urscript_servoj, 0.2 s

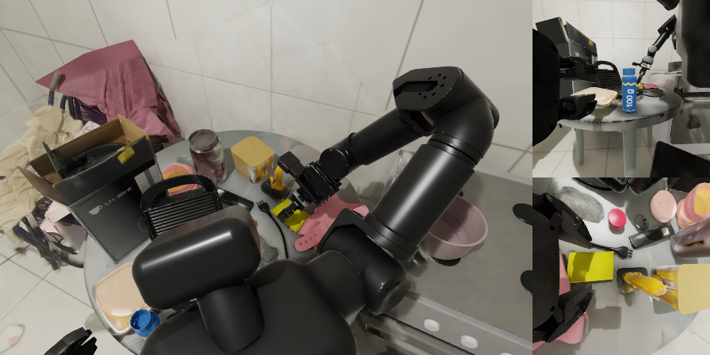R joints 8 -133 18 -138 -128 12 -16, 347 -326 31, 37 8 -93, 22 -97 0, 82. L joints 90 62 66 -115 -55 -55 40, 238 285 104, 43 -88 -18, -8 16 -98, 27. Camera -111 20 808, 60 -33 -73, -50 -87 -1
servoj([0.1341, -2.3273, 0.3195, -2.4123, -2.2266, 0.2037, -0.2848]) # right
rq_move(1) # right
servoj([1.5660, 1.0797, 1.1447, -2.0037, -0.9683, -0.9561, 0.6908]) # left
rq_move(172) # left

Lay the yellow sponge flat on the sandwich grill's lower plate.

servoj([0.1588, -2.3147, 0.3136, -2.4044, -2.2159, 0.1931, -0.2913]) # right
rq_move(169) # left
